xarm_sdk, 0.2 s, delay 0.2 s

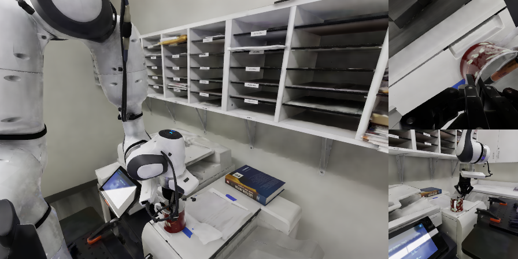R 369 -37 78, 5 8 -100, 63 77 9, 6. Camera 10 -467 616, 70 63 -33, 67 -74 -1
arm.set_servo_cartesian([368.9, -37.3, 78.5, 174.7, -0.6, 140.5])
arm.set_gripper_position(60)

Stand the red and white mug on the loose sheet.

arm.set_servo_cartesian([396.3, -41.3, 120.8, 175.0, -0.3, 144.9])
arm.set_gripper_position(6)
